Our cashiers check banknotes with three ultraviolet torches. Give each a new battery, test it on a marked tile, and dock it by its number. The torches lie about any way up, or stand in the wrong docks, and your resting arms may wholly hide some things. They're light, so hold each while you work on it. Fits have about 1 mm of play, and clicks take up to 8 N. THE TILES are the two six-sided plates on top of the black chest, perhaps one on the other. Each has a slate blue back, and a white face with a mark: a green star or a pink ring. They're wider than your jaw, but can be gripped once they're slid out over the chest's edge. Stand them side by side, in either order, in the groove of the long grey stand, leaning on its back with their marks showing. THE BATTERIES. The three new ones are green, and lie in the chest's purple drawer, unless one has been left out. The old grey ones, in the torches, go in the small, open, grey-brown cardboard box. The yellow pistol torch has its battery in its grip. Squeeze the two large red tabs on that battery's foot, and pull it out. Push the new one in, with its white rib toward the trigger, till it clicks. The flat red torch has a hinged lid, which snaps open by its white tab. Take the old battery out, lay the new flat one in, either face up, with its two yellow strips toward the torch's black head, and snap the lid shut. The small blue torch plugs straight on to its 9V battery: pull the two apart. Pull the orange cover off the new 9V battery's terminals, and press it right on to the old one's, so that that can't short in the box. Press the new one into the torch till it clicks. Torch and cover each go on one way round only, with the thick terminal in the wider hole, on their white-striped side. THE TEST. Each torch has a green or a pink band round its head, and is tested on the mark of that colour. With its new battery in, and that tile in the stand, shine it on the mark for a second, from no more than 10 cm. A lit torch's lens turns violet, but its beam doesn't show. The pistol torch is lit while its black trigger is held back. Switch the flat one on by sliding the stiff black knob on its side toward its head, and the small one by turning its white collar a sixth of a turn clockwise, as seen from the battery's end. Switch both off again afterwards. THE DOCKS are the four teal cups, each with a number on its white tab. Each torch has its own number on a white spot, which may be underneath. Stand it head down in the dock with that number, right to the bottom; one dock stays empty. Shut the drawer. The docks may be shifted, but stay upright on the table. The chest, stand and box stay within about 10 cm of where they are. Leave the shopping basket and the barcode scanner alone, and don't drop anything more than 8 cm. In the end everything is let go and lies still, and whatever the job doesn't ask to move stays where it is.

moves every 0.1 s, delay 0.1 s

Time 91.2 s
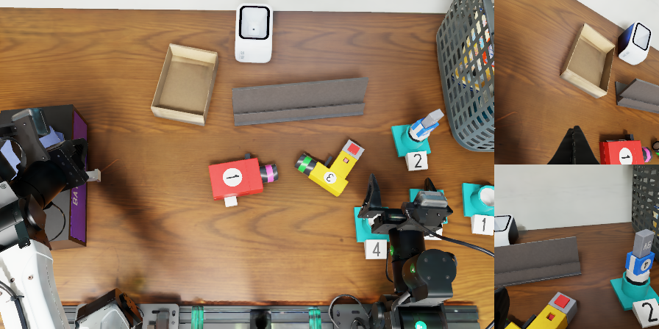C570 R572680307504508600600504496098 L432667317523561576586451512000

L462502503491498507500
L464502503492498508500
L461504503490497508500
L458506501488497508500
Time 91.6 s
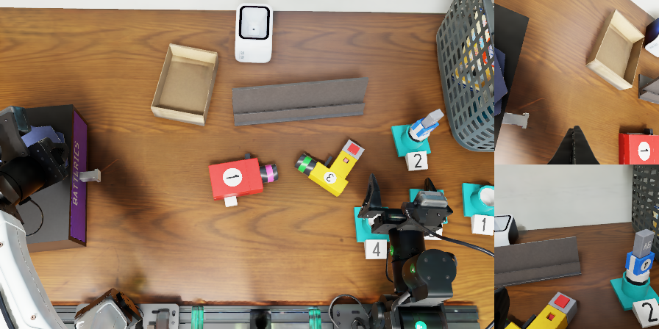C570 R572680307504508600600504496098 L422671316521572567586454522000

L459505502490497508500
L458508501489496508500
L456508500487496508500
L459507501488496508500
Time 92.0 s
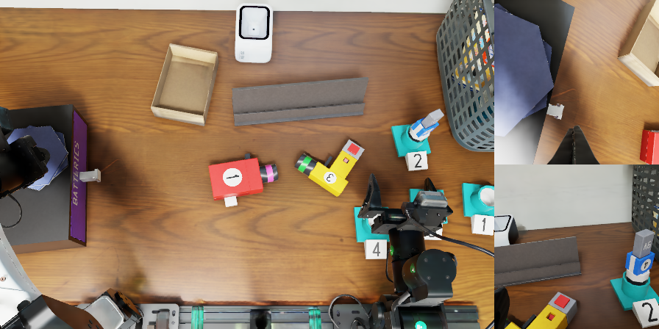C570 R572680307504508600600504496098 L413676315517581557586460532000

L457509501487496508500
L455510499486495507500
L457510500487495507500
L456512498486495507500
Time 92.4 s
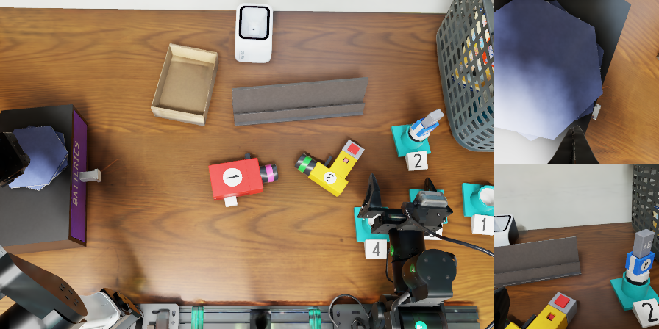C570 R572680307504508600600504496098 L400682315512590541584469544000

L457510498486496506500
L457509499487496506500
L468505499492497506500
L472503499493498506500
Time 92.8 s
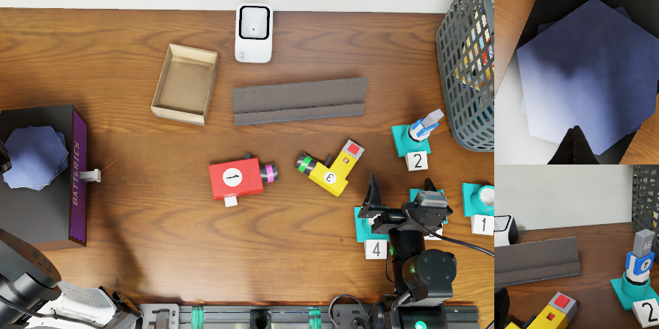C570 R572680307504508600600504496098 L390687314508596527582478552000

L474502499493498505500
L474503501493498504500
L476504500494498504500
L479502500496498504500
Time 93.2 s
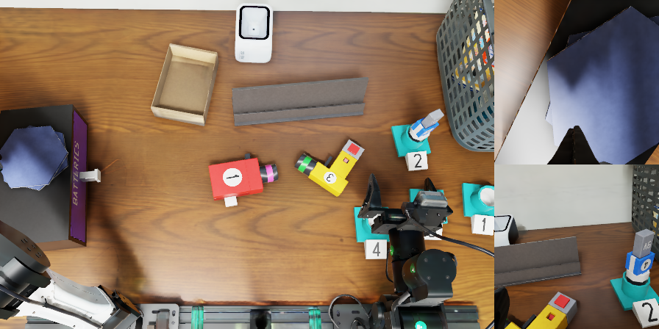C570 R572680307504508600600504496098 L385689314506598520582484555000

L480500500496498504500
L481500500496498503500
L481501501497498503500
L482502501497497503500
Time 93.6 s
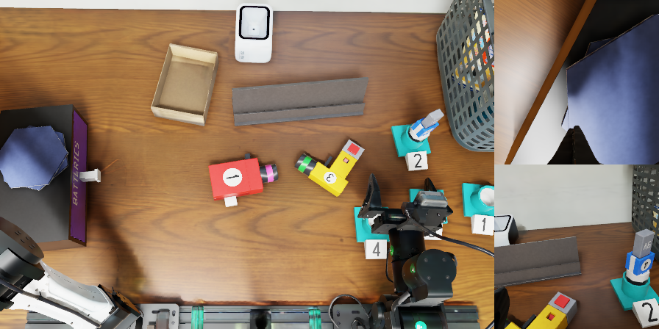C570 R572680307504508600600504496098 L382691313505599515581488557000

L484500500498498503500
L487499501499498503500
L489497501
L490497502
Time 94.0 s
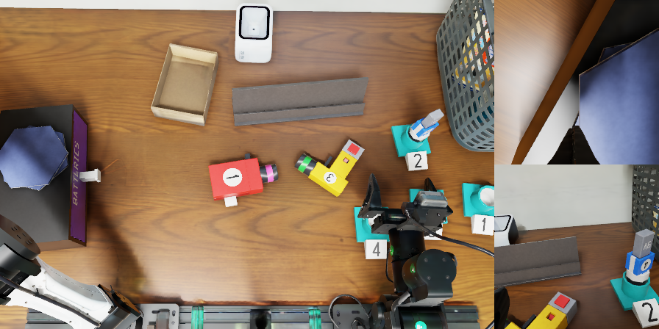C570 R572680307504508600600504496098 L380692313504599513581490558000

L490497502
L490497502
L493498501
L496499500
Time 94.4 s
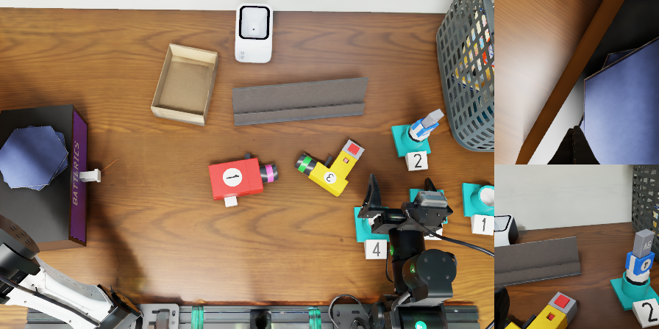C570 R572680307504508600600504496098 L378691313502599513581491558000

L498500500
hold
hold
hold
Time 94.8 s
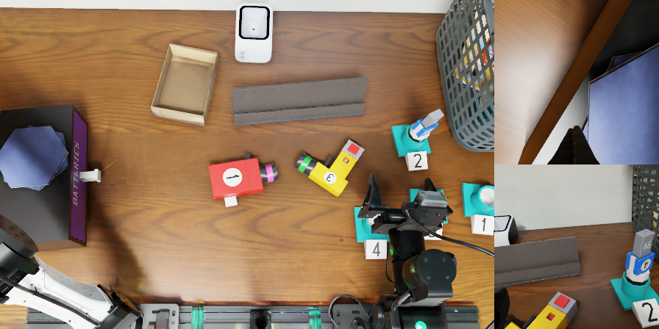C570 R572680307504508600600504496098 L377691313502599513580491559000

hold
L501502500
L502505499
L503508497
L505511496
L507512494
L507511494
L506509495
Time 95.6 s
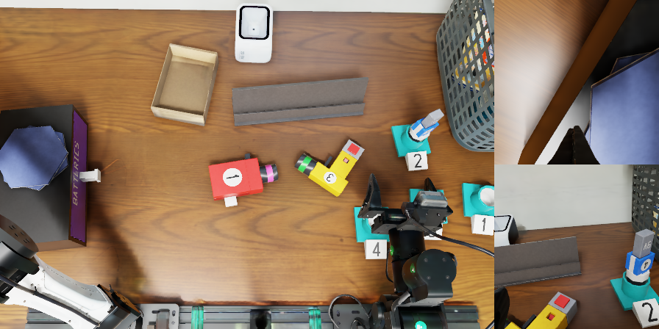C570 R572680307504508600600504496098 L378694313502599512580491559000

L507509494499500499500
L507508494
L506508495
L505509496
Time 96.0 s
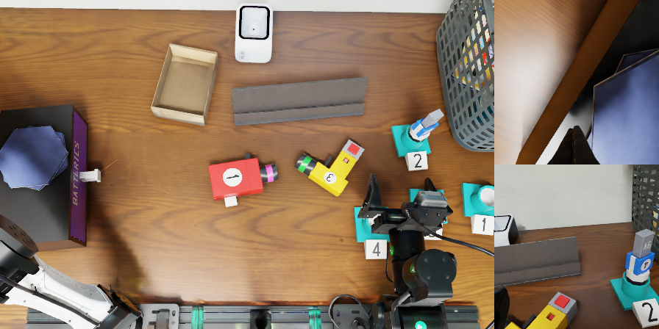C570 R572680307504508600600504496098 L378697312503599511580491559000

L505508496
L505508496
L505509496
L505510496
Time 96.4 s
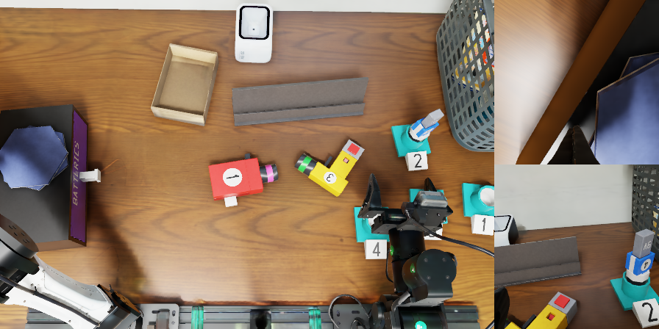C570 R572680307504508600600504496098 L378699312502599512580491559000

L505511496
L505512496
L500500500
L500500500500500500500
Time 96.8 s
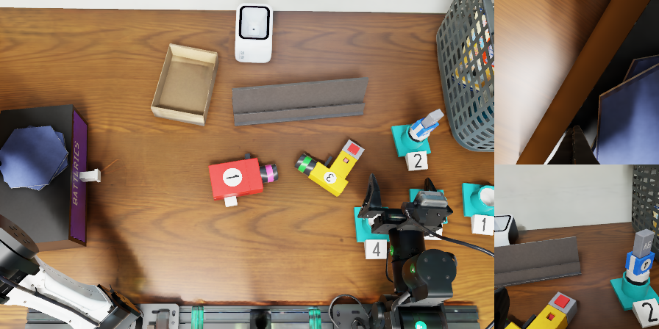C570 R572680307504508600600504496098 L378700312502599512580491559000

hold
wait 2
L501496499
L501492499
L500492500
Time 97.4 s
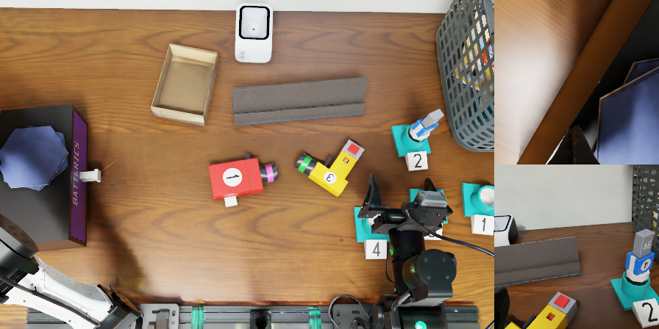C570 R572680307504508600600504496098 L378700313502599512580491559000

L499493501
L499495501
L500495500
L500495500
L500495500
L499496501
L499496501
L500496500
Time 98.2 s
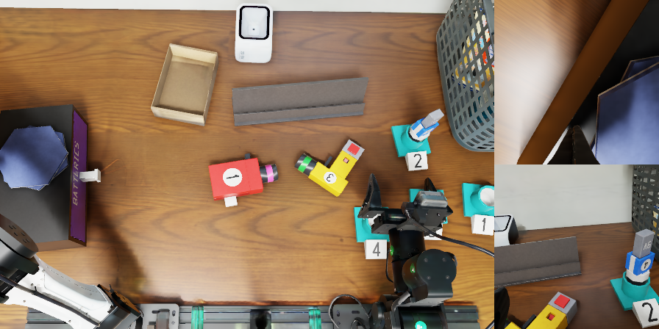C570 R572680307504508600600504496098 L378699313502599512580491559000

L500497500
L500497500
L500497500
L500497500
L500497500
L500498500
hold
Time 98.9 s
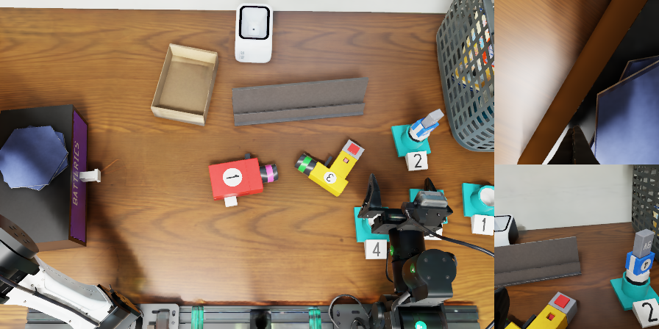C570 R572680307504508600600504496098 L378698313502599513580491559000

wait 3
L503501503500501500500
L507501506500503500500
L512501510500505500500
L516501513500506500500
L521501516499508499500
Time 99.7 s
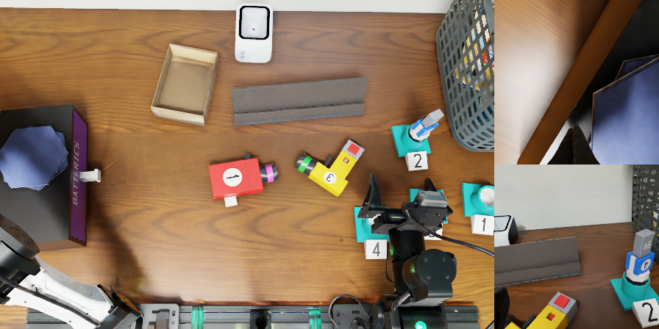C570 R572680307504508600600504496098 L378698313501599513581491559000

L521501516499508499500
L516502513500506499500
L514502512500505499500
L513502510500504499500
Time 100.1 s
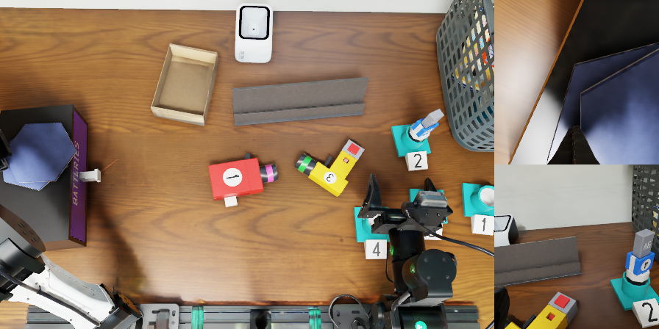C570 R572680307504508600600504496098 L383697318502599512585492553000

L513502510500505499500
L513502510500505499500
L510502508500504499500
L510502508500504499500
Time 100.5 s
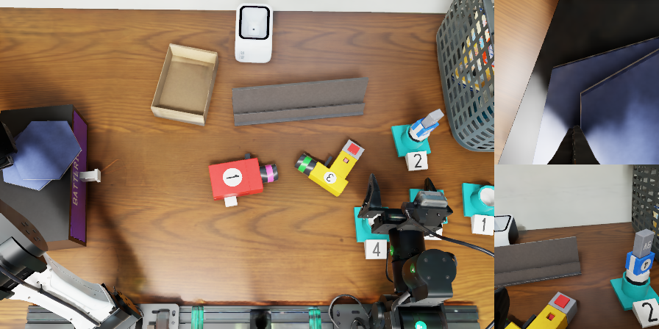C570 R572680307504508600600504496098 L386697319502599512586492550000

L511502509500504499500
L512502509500504499500
L510502508500503499500
L507502506
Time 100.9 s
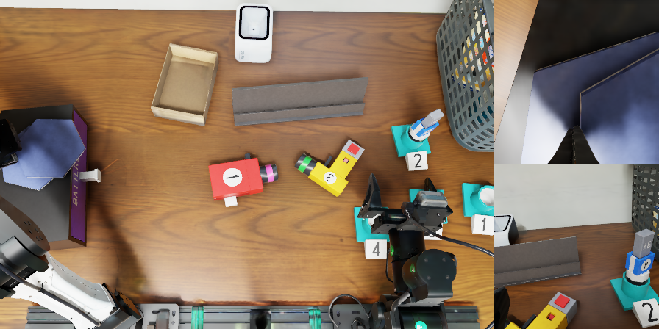C570 R572680307504508600600504496098 L387697321502599512587493548000

L506502504
L506502504
L505502504
L505502504
L503502503
